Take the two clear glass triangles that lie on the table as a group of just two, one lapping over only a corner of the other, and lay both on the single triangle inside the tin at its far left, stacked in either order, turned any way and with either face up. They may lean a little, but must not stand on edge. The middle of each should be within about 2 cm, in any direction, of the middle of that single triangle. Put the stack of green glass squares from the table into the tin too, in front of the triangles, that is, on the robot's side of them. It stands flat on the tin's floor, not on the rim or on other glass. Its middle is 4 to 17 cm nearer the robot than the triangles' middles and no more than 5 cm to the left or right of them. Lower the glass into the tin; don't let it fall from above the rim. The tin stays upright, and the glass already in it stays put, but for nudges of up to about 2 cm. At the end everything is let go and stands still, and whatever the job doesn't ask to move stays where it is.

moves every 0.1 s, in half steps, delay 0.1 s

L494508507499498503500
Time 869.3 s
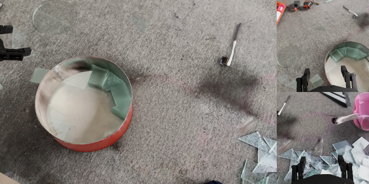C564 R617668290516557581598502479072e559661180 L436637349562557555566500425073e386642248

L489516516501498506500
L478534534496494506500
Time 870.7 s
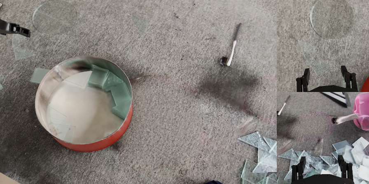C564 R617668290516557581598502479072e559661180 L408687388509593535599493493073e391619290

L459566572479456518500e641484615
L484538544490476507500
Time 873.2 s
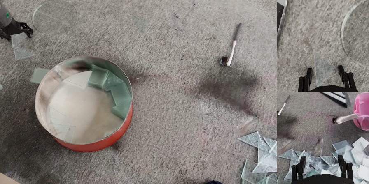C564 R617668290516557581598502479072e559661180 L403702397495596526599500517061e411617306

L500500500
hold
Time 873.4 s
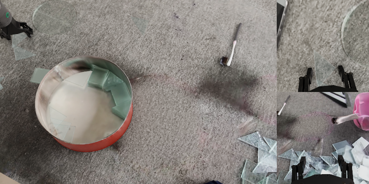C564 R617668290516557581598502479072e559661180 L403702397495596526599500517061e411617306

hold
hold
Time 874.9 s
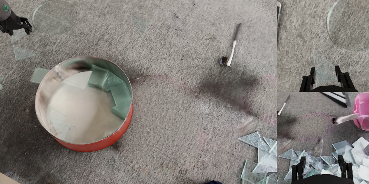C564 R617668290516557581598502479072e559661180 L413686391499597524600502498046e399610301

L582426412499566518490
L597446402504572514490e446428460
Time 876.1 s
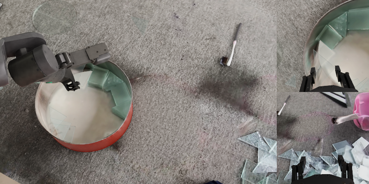C564 R617668290516557581598502479072e559661180 L458683348509590542539535415046e385597290

L502512499
hold
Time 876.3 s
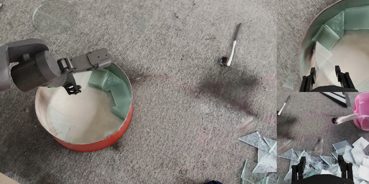C564 R617668290516557581598502479072e559661180 L458685348509591541539535415046e385598290

hold
hold
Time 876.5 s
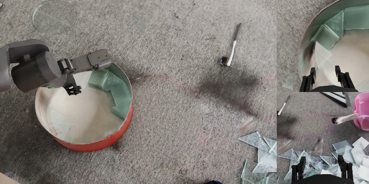C564 R617668290516557581598502479072e559661180 L458685348509590542539535415046e385598291

hold
hold
hold
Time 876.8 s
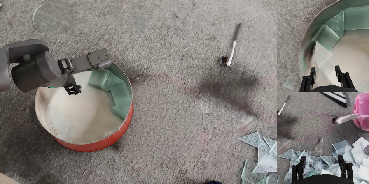C564 R617668290516557581598502479072e559661180 L458685348509590542539535415046e385598291

hold
L502506504
L502512510500502500490
L502530519499504498490
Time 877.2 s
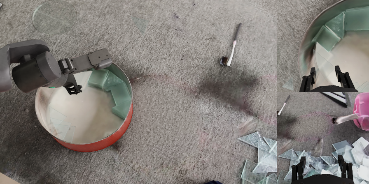C564 R617668290516557581598502479072e559661180 L458685349510590542538536415046e386598291

L505546526497506499490
L500554520
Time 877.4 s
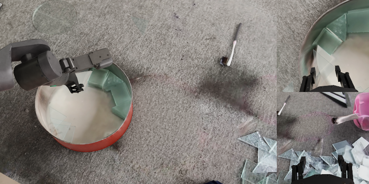C564 R617668290516557581598502479072e559661180 L459690352512590542537535414046e387599293

L502552514498502501490
L498538505
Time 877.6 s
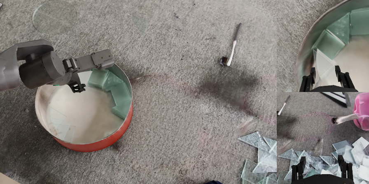C564 R617668290516557581598502479072e559661180 L460695354512590542536535413046e389600294

L497522499
L497512499500500500514
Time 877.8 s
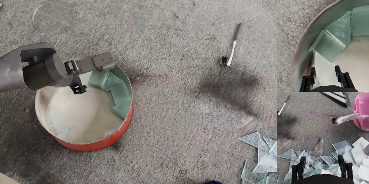C564 R617668290516557581598502479072e559661180 L459697354512590541536535413046e390601295

L497508499500500500507
L497504499500500500505
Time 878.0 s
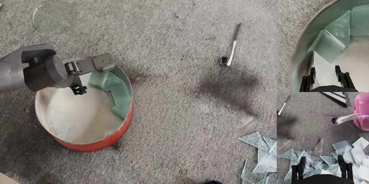C564 R617668290516557581598502479072e559661180 L459698354512590541536535413054e390601295

hold
hold
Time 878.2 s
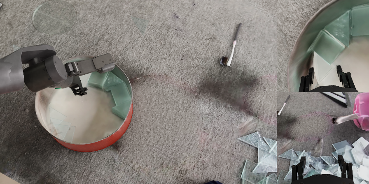C564 R617668290516557581598502479072e559661180 L460698354513590541536535413053e390601295

hold
L496488495
L496474491
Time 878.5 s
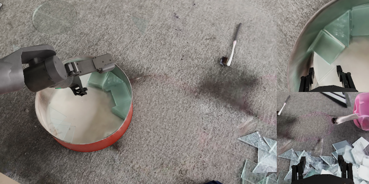C564 R617668290516557581598502479072e559661180 L459697353512590541535535413053e389601295

L495442489500502500500
L494416487
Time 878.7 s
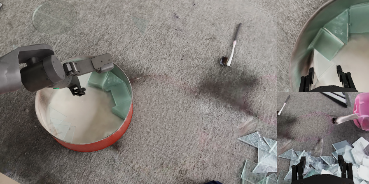C564 R617668290516557581598502479072e559661180 L458693351512591540535534413053e387599293

L478406505497508503500
L465410520494516507500
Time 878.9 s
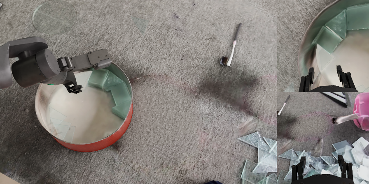C564 R617668290516557581598502479072e559661180 L457684351512592538531533411053e385597290

L436436543491524510500
L414464553487532516500
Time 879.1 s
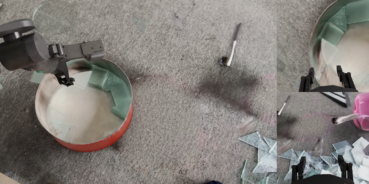C564 R617668290516557581598502479072e559661180 L452676354513593535522532408053e383595288

L385490563481540521500
L372502571479546522500
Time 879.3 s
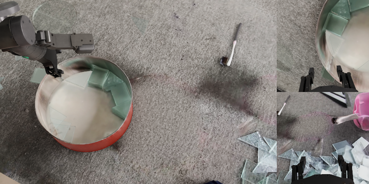C564 R617668290516557581598502479072e559661180 L442675360511595528505527404053e382594287

L366524573479544522507
L375540569477542518507
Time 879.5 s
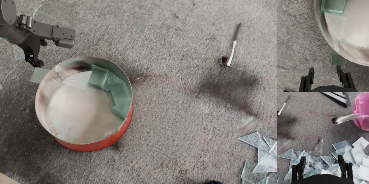C564 R617668290516557581598502479072e559661180 L426679369507598516480517403057e385593291

L393562559479538516505e550520555
L403576553480532513500e564534562
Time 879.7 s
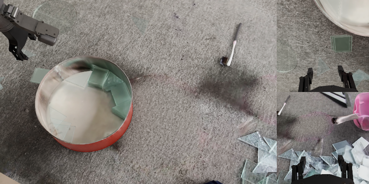C564 R617668290516557581598502479072e559661180 L417683374504599510468511406060e389595295

L433578531483522507500
L450566521488512507500
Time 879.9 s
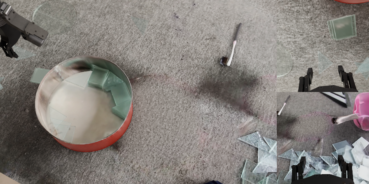C564 R617668290516557581598502479072e559661180 L410691378502600504459504409060e396598300

L475544508493506503500
L493528503
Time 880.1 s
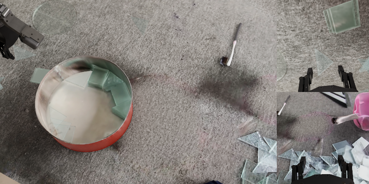C564 R617668290516557581598502479072e559661180 L408696379501600501456501410060e399600303

L498512501
L502504499
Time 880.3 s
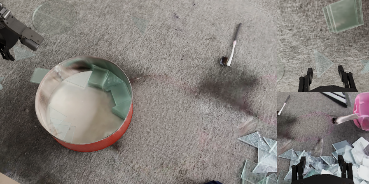C564 R617668290516557581598502479072e559661180 L407697379501600500457501410060e401601304

hold
hold
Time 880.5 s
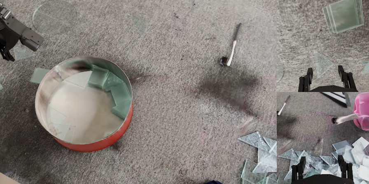C564 R617668290516557581598502479072e559661180 L407697379501600500457501410060e401601304

L500504500
L500506500
L499508498
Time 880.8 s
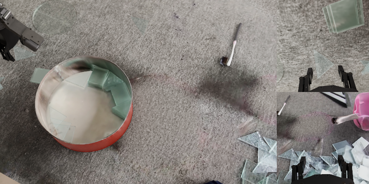C564 R617668290516557581598502479072e559661180 L407698379501600500457501410060e401602304

L499508498
L499508498
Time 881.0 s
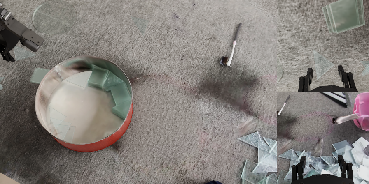C564 R617668290516557581598502479072e559661180 L407699379501600500457501410060e401602304

L500508500
L500508500
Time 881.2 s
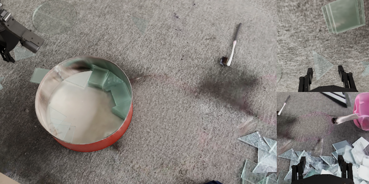C564 R617668290516557581598502479072e559661180 L407700379501600500457501410060e401602304

L500508500
L502510499
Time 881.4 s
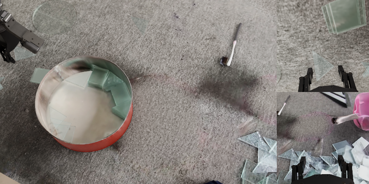C564 R617668290516557581598502479072e559661180 L406700379501600500457501410060e401603304

L502508499e509494507
L500508500e509494507
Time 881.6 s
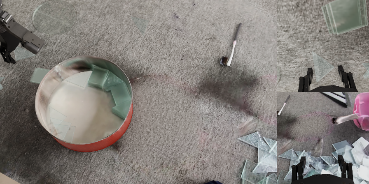C564 R617668290516557581598502479072e559661180 L407702379502600500457501410060e402602305

L496504502
L501506502
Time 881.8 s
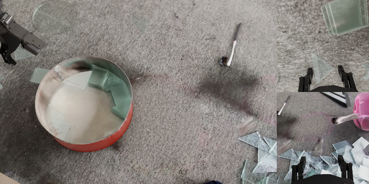C564 R617668290516557581598502479072e559661180 L406702379501600500457501410060e403602305

L502506499
L500506500
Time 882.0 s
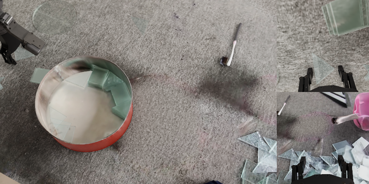C564 R617668290516557581598502479072e559661180 L407703379501600501457501410060e403602305

L500506500
L500500500
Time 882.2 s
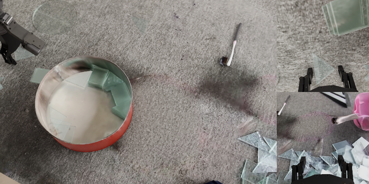C564 R617668290516557581598502479072e559661180 L406703379501600501457501410060e403602305

L500500500
hold
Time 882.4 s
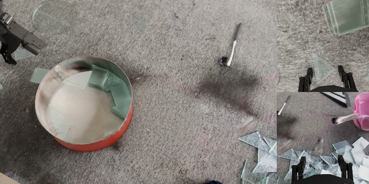C564 R617668290516557581598502479072e559661180 L406703379501600501457501410060e403602305

hold
L499500498500500500460
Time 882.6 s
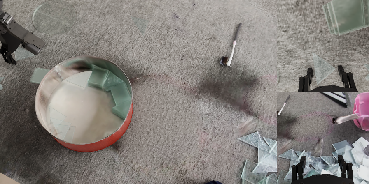C564 R617668290516557581598502479072e559661180 L406703379501600501457501410060e403602305

L499502498500500500460
L499502498500500500460
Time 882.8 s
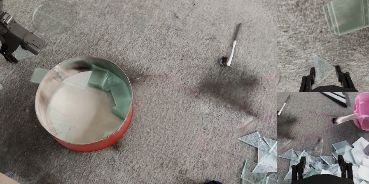C564 R617668290516557581598502479072e559661180 L407702379501600501457501410046e403602305

L499502498500500500460
L499502498500500500460
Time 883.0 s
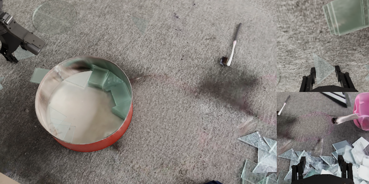C564 R617668290516557581598502479072e559661180 L407702379501600501457501410046e403602305

L499502498500500500460
L501488497
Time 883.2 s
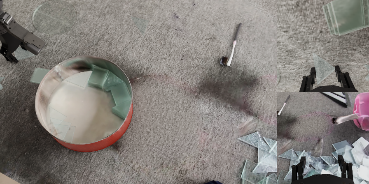C564 R617668290516557581598502479072e559661180 L407702379501600501457501410046e403602305

L505474496500498500490
L525436487502488499490
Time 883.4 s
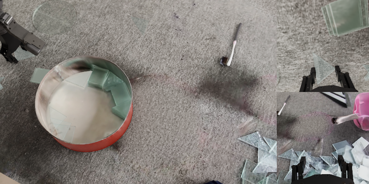C564 R617668290516557581598502479072e559661180 L407701379501600500457501410046e401600304

L545408478504480498490
L583390464511472495490
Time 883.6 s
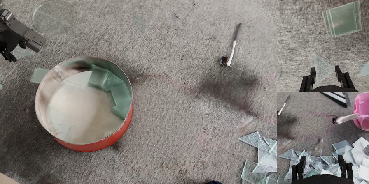C564 R617668290516557581598502479072e559661180 L410692376500600501465501406046e396597301

L603384451515464494490
L622408439516460491490
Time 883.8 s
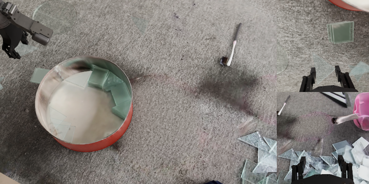C564 R617668290516557581598502479072e559661180 L420681370500600506479506402046e390593296

L625434437520456491490
L627466432519458489490
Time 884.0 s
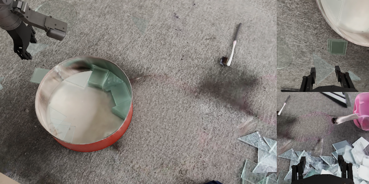C564 R617668290516557581598502479072e559661180 L433674364501599513498513401046e387592293

L623486432519458489490
L602510439516464491490
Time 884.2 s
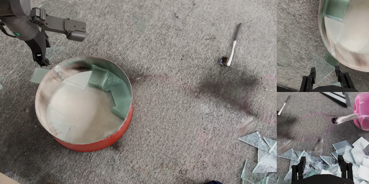C564 R617668290516557581598502479072e559661180 L445673357503598521516520403046e387593293

L586524447514474492490
L556542463511482495490
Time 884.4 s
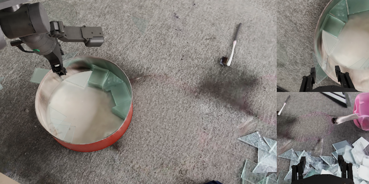C564 R617668290516557581598502479072e559661180 L455675352505597525525523406046e389594294

L534550479513484499490e519500518
L517546484509490500490
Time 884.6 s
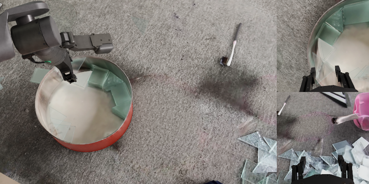C564 R617668290516557581598502479072e559661180 L458679351504595530531527409046e390594296

L506536489
L503516497
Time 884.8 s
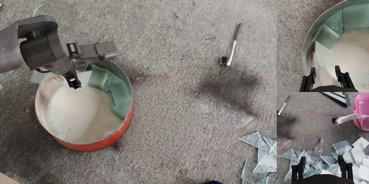C564 R617668290516557581598502479072e559661180 L459683349503595531532528409046e391594297

hold
hold
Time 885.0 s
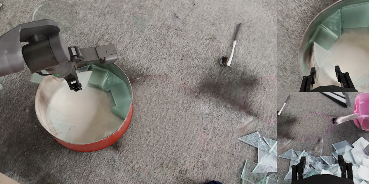C564 R617668290516557581598502479072e559661180 L459684349503595530532528409046e391595297

L502498504
L502498504
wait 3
L500506504501500502490
L501512508501498506490
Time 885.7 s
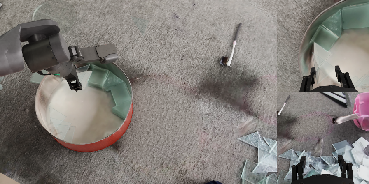C564 R617668290516557581598502479072e559661180 L459684350503595531532529410046e392595298

L502530514502492514490
L502544521504488520490
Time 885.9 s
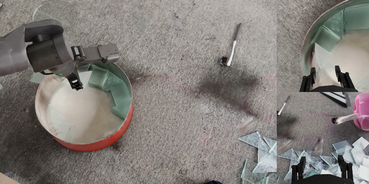C564 R617668290516557581598502479072e559661180 L459686352498595532533531411046e396596300

L502552514503492516490e556508539
L500552511501494513490e548502530
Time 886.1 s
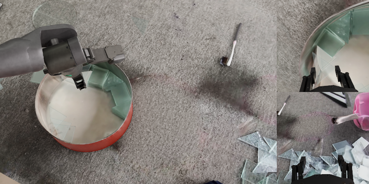C564 R617668290516557581598502479072e559661180 L460692353491594533534534412046e401597304

L494534507500496509490
L496520502
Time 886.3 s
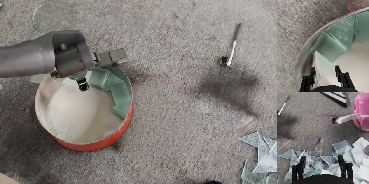C564 R617668290516557581598502479072e559661180 L460695354488594533535535413046e404598306

L497512499500500500514
L497508499500500500507e509478507
